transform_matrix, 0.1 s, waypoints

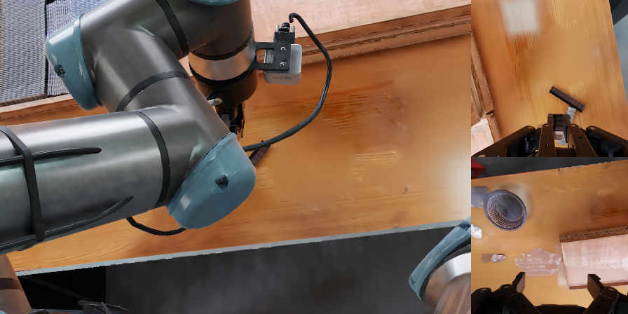R 374 -361 412, 48 1 -88, -2 100 0, 88. L 330 74 80, -1 0 -100, -100 6 1, 17. Camera 7 5 713, 39 10 -91, 4 -100 -9
right matrix: -0.878 -0.020 0.478 0.374 -0.019 1.000 0.007 -0.361 -0.478 -0.003 -0.878 0.412; gripper: 0.088
left matrix: -0.060 -0.998 -0.006 0.330 -0.998 0.060 0.004 0.074 -0.003 0.006 -1.000 0.080; gripper: 0.017

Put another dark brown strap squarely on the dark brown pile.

left matrix: -0.061 -0.998 -0.004 0.326 -0.998 0.061 0.001 0.119 -0.001 0.004 -1.000 0.085; gripper: 0.006
